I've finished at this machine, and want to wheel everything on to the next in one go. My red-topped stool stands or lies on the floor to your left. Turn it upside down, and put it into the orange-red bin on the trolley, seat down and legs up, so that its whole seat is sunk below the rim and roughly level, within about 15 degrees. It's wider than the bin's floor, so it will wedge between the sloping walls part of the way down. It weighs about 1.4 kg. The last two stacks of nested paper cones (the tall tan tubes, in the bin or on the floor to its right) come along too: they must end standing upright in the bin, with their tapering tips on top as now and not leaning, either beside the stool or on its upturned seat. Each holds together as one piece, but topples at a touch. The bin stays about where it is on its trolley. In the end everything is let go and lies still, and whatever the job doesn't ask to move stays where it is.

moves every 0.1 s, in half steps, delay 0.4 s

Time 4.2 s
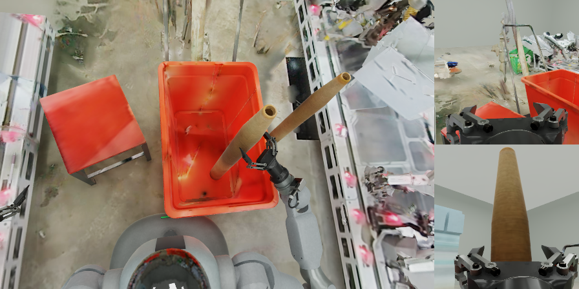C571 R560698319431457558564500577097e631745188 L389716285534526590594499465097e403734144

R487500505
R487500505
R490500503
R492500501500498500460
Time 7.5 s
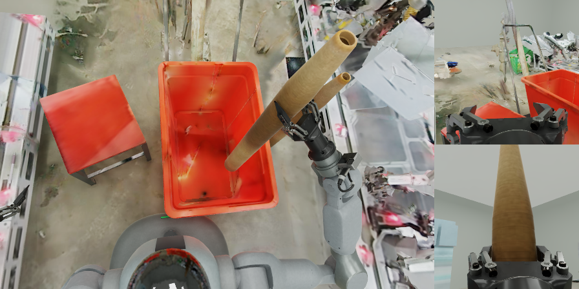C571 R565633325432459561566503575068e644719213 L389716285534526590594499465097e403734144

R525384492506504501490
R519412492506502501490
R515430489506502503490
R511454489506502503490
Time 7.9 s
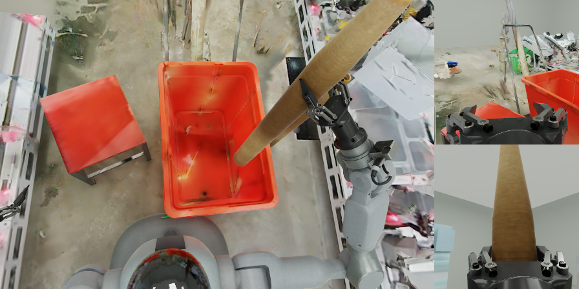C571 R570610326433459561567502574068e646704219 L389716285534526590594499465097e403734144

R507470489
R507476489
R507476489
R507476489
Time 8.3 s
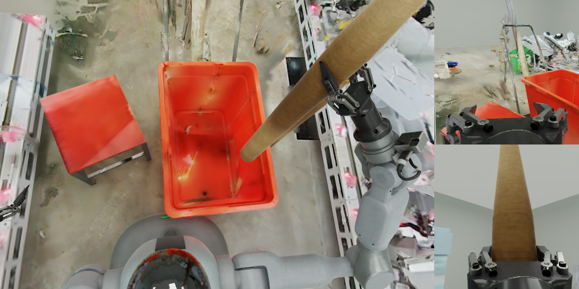C571 R572598327433459562568501574068e645694221 L389716285534526590594499465097e403734144

R507482491
R505490494
R500496498
hold
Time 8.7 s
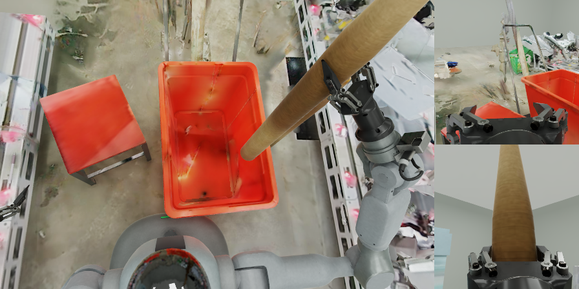C571 R572596327434458562568501573068e645694221 L389716285534526590594499465097e403734144

hold
hold
hold
R514500501500502500490
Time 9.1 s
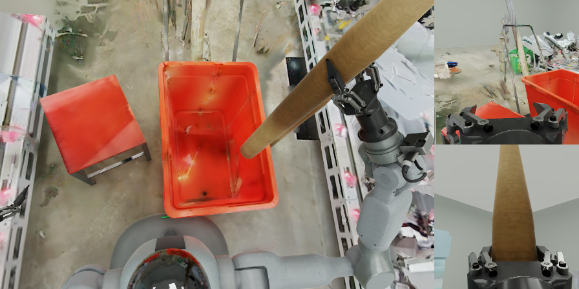C571 R573595326434457562568500573068e645693221 L389716285534526590594499465097e403734144

R528498505500506500490
R553498511500512500490
R571498515498514502490
R581498516498516502490
R581496516500516502490
R571496515500514502490
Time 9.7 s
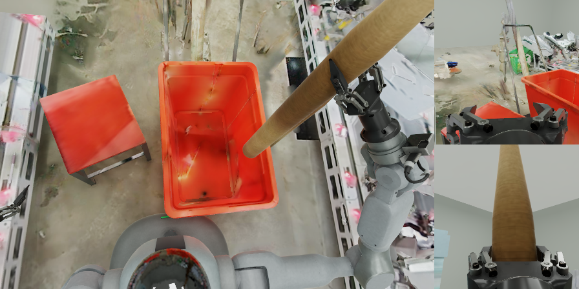C571 R576594326435457563570499571068e645694221 L389716285534526590594499465097e403734144

R569500514500514502490
R571500513500514500490
R577500513500516502490
R553500509500510502490
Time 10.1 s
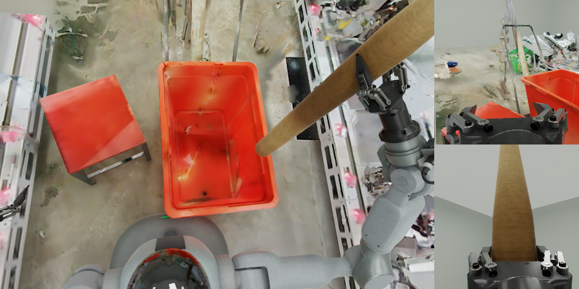C571 R590594329443457570577500564068e645696221 L389716285534526590594499465097e403734144

R551506509498510500490
R561514512498512500490
R577516515500516502490
R551512509500510502490
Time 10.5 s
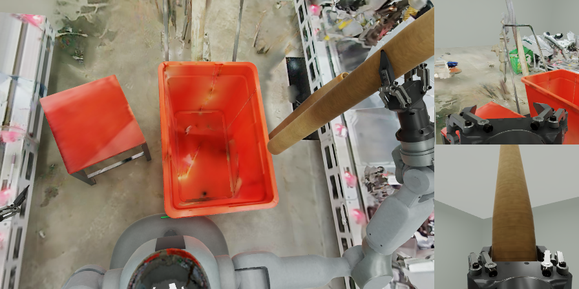C571 R604593332450457575583501556068e645698220 L389716285534526590594499465097e403734144

R541522508500508500490
R547536508500510500490
R563548514498514502490
R539536512498508500490
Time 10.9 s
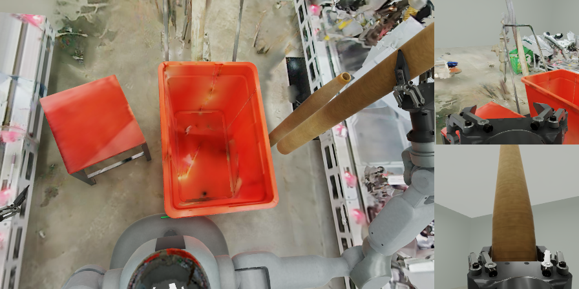C571 R616595334457457579588501548068e646700220 L389716285534526590594499465097e403734144

R525540508500506500490
R528554507500506500490
R537572512498508500490
R523550508
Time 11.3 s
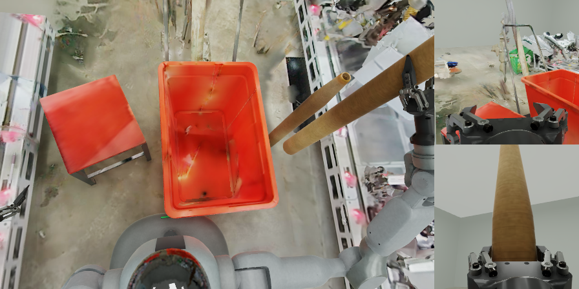C571 R626601336463457582591501542068e646706218 L389716285534526590594499465097e403734144

R514550505498504500490
R514562505
R521576508498504500490
R515554507
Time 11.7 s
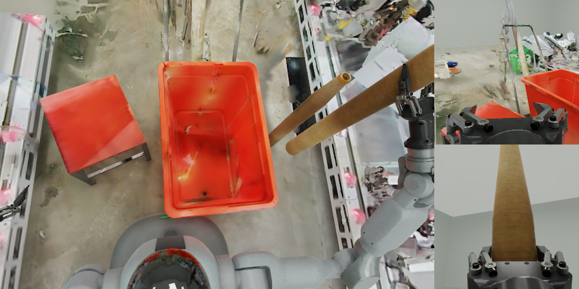C571 R633611337467457584593501537068e645713216 L389716285534526590594499465097e403734144

R509554507498504500490
R512562505
R519578508498504500490
R513556507
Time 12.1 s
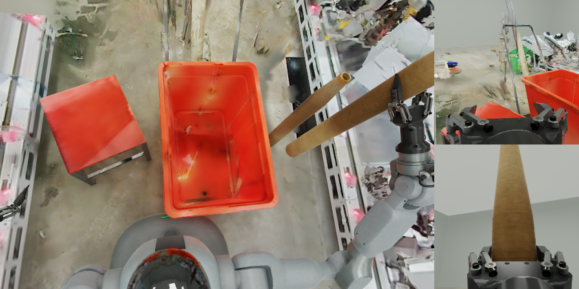C571 R638621337470457585594501534068e644721214 L389716285534526590594499465097e403734144

R509552507498504500490
R510558505500504498490e490522473
R519576508498504500490e489528469
R512554505
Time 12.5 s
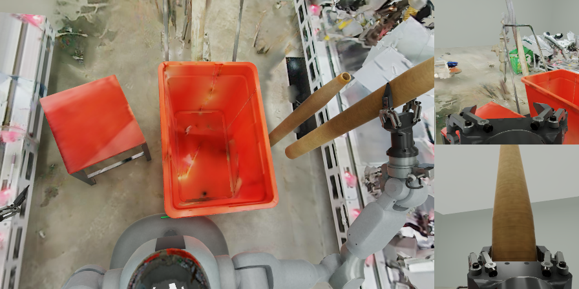C571 R643633338473457586595502530068e642728211 L389716285534526590594499465097e403734144

R510548503498504500490
R512560505498504498490
R519578508498504500490
R511554507
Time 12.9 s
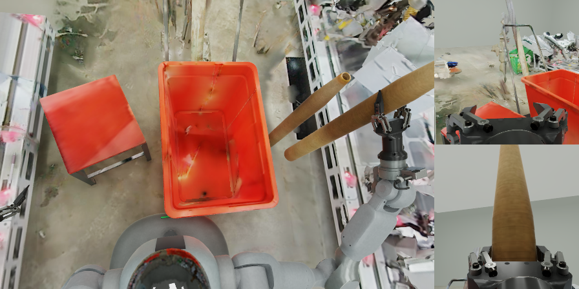C571 R647644339476457587596502527068e640733207 L389716285534526590594499465097e403734144

R513554507498504500490
R514560505
R519578508498504500490
R513556507
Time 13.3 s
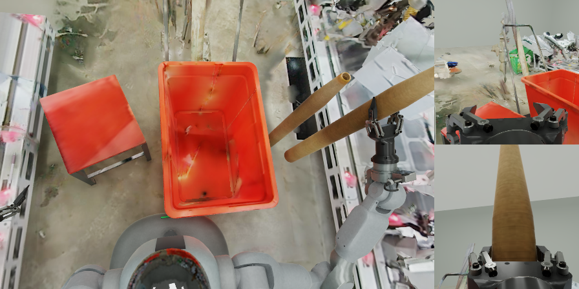C571 R651654339479457588597501524068e638738203 L389716285534526590594499465097e403734144

R511552507498504502490
R514558505498504500490
R519576508498504500490
R513556507
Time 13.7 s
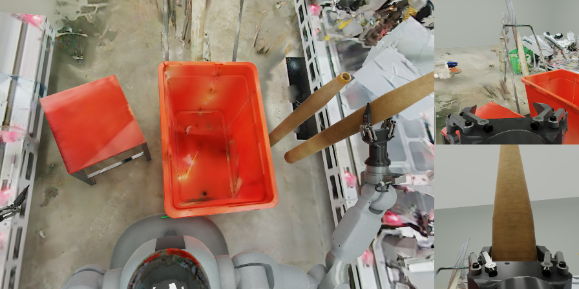C571 R656666340482457588598501521068e636742201 L389716285534526590594499465097e403734144

R511554507498502500490
R512558505498504500490
R521574508498506502490
R511554507
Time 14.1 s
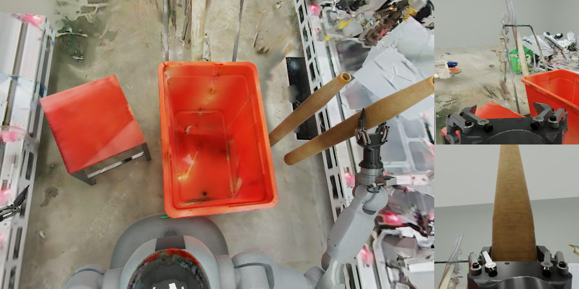C571 R660676341485457589599501517068e634745199 L389716285534526590594499465097e403734144

R510552505498502500490
R512554505500502498490
R521570508498504500490
R511552507
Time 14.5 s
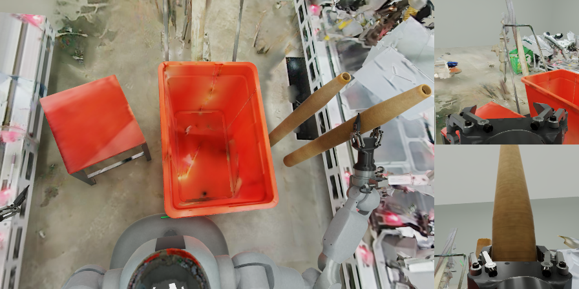C571 R665688342489457590599501513068e632747198 L389716285534526590594499465097e403734144

R508548505500502502490
R510552505502504500490
R515572507
R507554507498502500490
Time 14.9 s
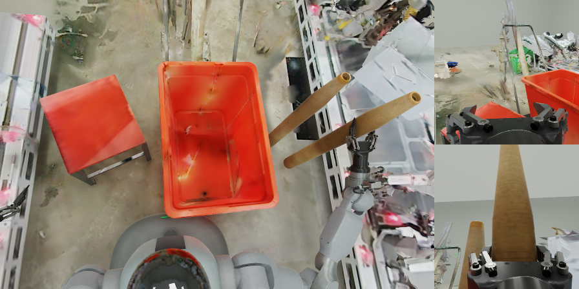C571 R669699342491458590599501510068e631750197 L389716285534526590594499465097e403734144

R501548506
R498546504
R498554504
R497548506498500502490
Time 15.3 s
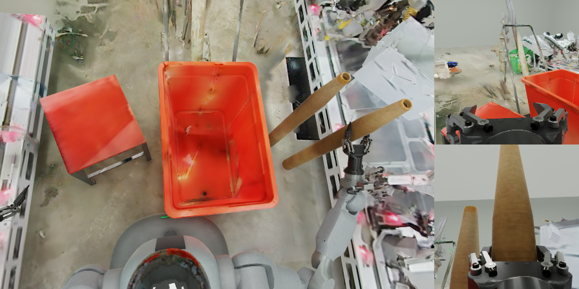C571 R673710343494457590600501507068e629752198 L389716285534526590594499465097e403734144

R495532506
R492522503
R492520503
R490516503
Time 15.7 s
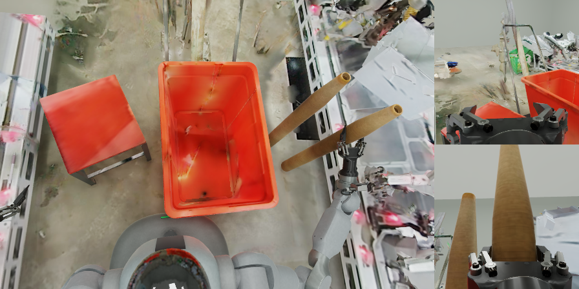C571 R675720343495457590600501506068e628755199 L389716285534526590594499465097e403734144

R490512503
R490508503
R490508503
R489508505
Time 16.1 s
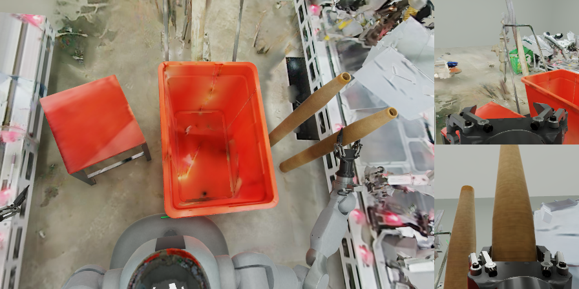C571 R675725343496457590600501505068e627756200 L389716285534526590594499465097e403734144

R489508505
R490504503
R490500503
R490498503
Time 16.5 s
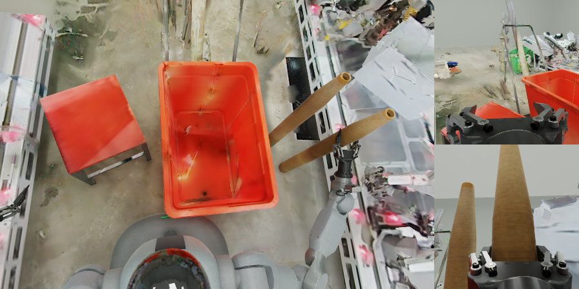C571 R675728343496457590600501505068e626757200 L389716285534526590594499465097e403734144

R490496503
R490496503
R490496503
R492496503
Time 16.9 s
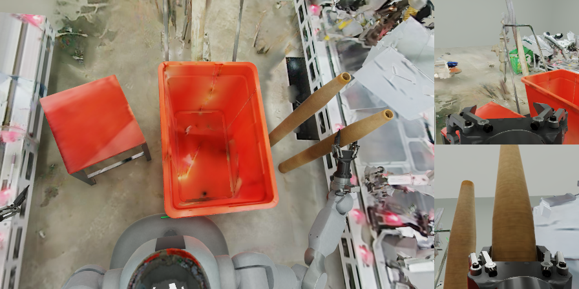C571 R675729343496457590600502505068e626757201 L389716285534526590594499465097e403734144

R496498502
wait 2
R498498500500500500530
R500498500500500500530
R500504502498500500526
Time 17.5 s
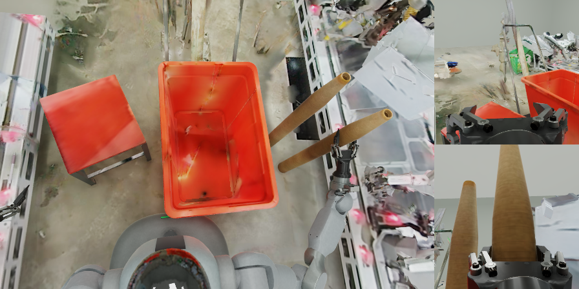C571 R674729343495457590600501506068e626757201 L389716285534526590594499465097e403734144

R504522500496502502509
R504522500
R502516500
R502510500
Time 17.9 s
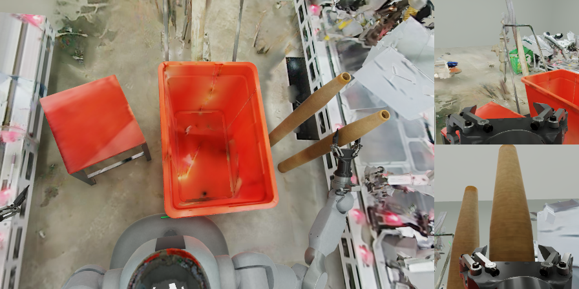C571 R673726343494455589600500507092e626757201 L389716285534526590594499465097e403734144

R502506500
R502504478 L506512505501498506476
R502502456 L511522507501498510476
R502496438 L521536510502498516483e521470472
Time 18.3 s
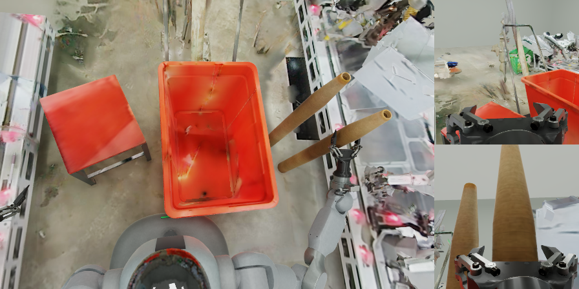C571 R674728343495456590600501506097e626757200 L389716285534526590594499465097e403734144

R503492430 L525542514504496520495e525464468
R504492438 L525544510501498516500
R489490441498496498500 L529542513500498518500
R474488437494492497500 L527548515502496522500
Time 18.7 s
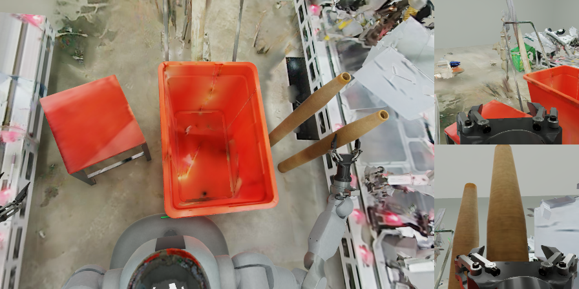C571 R674729338495458590600501506097e625757196 L390719286531527591594505467076e404734142

R472484431492494497500 L535550515504498522500
R455480448488490495500 L533548515504496522500
R437476466485486493500 L533546515504496520500
R426472475483484492500 L535544515504498520500
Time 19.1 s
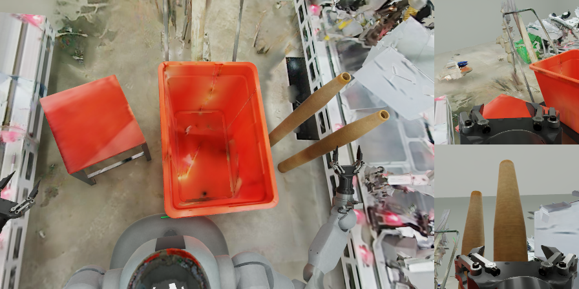C571 R673729325493459591600501508097e622757186 L394728289524529593593520470073e409731138

R451480483490490495500 L523526510503500512500e509494493
R451482483491490493500 L523524508503500510500
R440486480484486495500 L519536510502496516500
R428476475483484492500 L527542513502498518500
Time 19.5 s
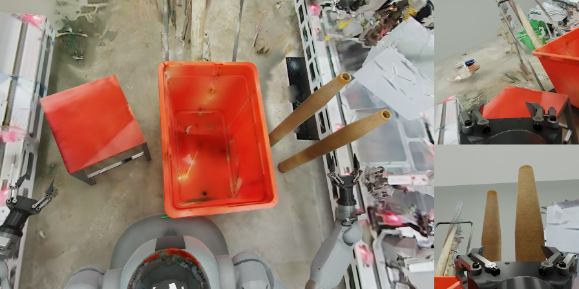C571 R664727316485470594599499515097e619752174 L399738292515530594589536474073e414732136

R453480486490490495500 L521524508501500510500
R453482486490490495500 L520524506501498508500
R440486480484486495500 L517532510501496514500
R426476475483484492500 L527538511501498514500
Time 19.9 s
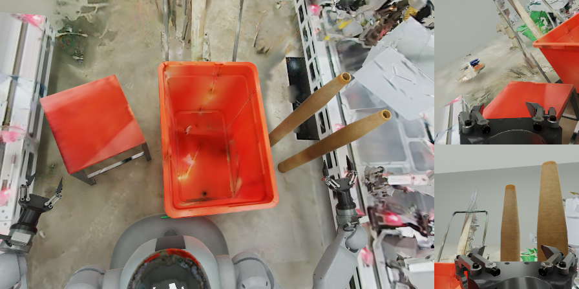C571 R653725312476481595597498524097e619746167 L402744294510530595585547477073e417732134

R453482484491490493500 L520522506501500508500
R453482484491488493500 L519520508503500508500
R442486480484486495500 L515528509503498514500
R428478477483484492500 L525534512503498514500
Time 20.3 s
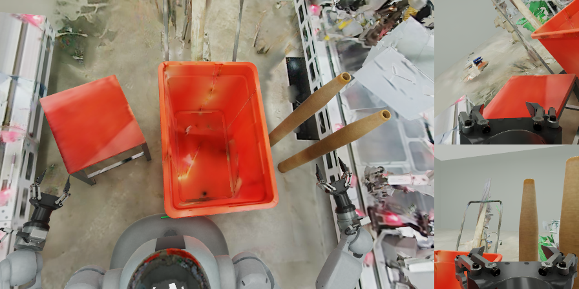C571 R642723308468492594595498532097e618740162 L405750296504530595580556479073e417732134

R451482485490490495500 L517520508503498508500
R453482486490490495500 L519522508501500508500
R438484480484486495500 L517528512503498514500
R426478475483482492500 L523534512503498514500
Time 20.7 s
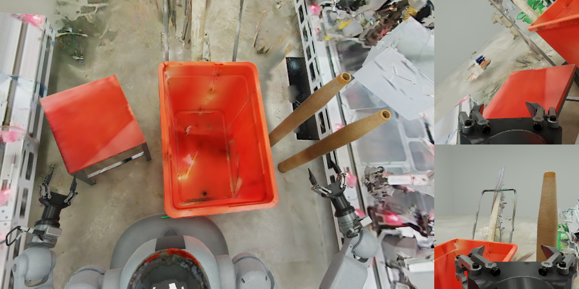C571 R632721304460503591591499540097e618735158 L408756297500529596575564481073e417732134

R451484485491488493500 L515524507501498508500
R482488498 L517532510501498512500
R494496501 L523544516504496522500
R496498502 L533558517504496522500
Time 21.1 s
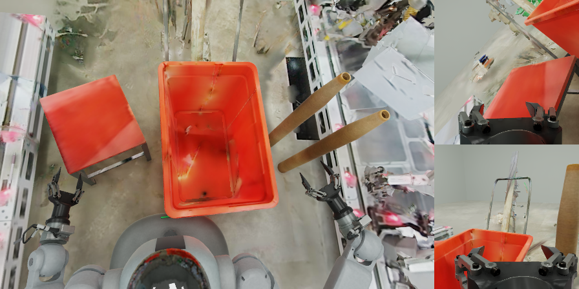C571 R621719300452514587588501548097e618730156 L411761299496527596568571483073e416734136

R496498500e501484494 L533560517504496522500
R496498500e501482494 L533562517504494524500
L533564517502494524500
L535564517502496522500
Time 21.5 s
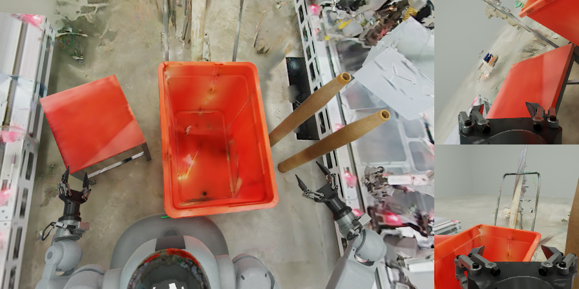C571 R618717299450518585586500551097e619727156 L414768302490523597558580487073e414739139

L530562519504496524500
L531564517504494524500
L531566517502494524500e554562525
L531568517502494526500e566562524
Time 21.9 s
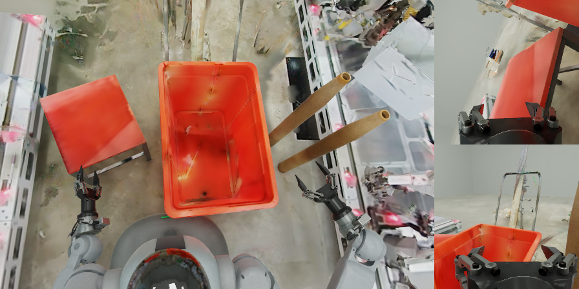C571 R617717299450518585586500551097e619725155 L420779306482517597542590492073e414749145

L527564517502494524500
Re500488496 L523554514502496518500
Re500486496 L519542512501496516500
L515536507501496514500e543526512
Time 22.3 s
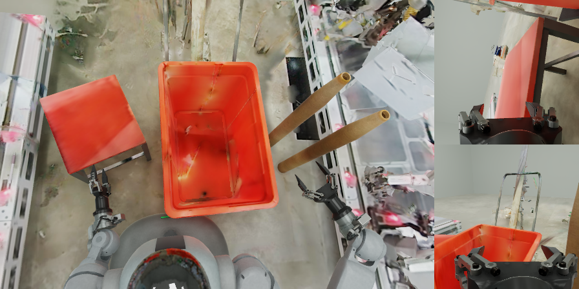C571 R617717299450518585586500551097e619725155 L426790309476510596524597496073e420760151

L513528507501498510500e543520508
L508524505501498508500
L503516506501498508500
L506516505
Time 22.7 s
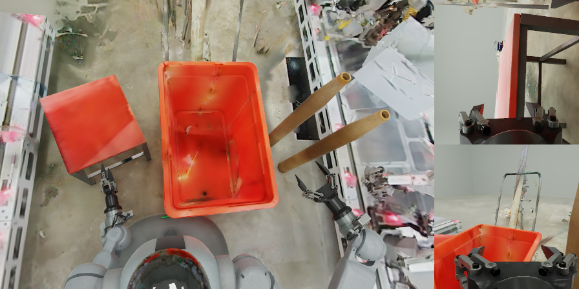C571 R617717299450518585586500551097e619724155 L431799312471504596510599498073e428768156

L508512505500500504500
L506508503501500506500
L506510503e520508504
L506512503502498504500e522508504
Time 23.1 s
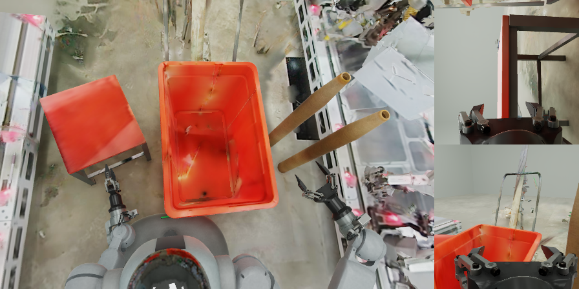C571 R617717299450518585586500551097e619724155 L432803313470502595504600499073e433771158

L502508504
L500504502
hold
hold
